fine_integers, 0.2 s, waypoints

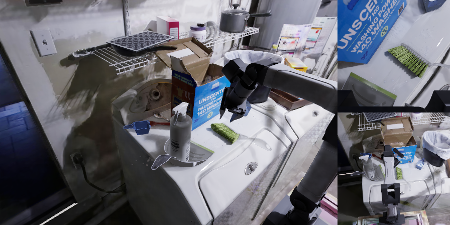R 359 -21 161, 43 -26 -87, -76 -62 -19, 39. Camera 17 535 610, 65 -50 -57, -61 -79 1
35921,-2122,16053,26734,-13590,7968,3920

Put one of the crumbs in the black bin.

35359,-3031,13150,24888,-16852,5375,3221
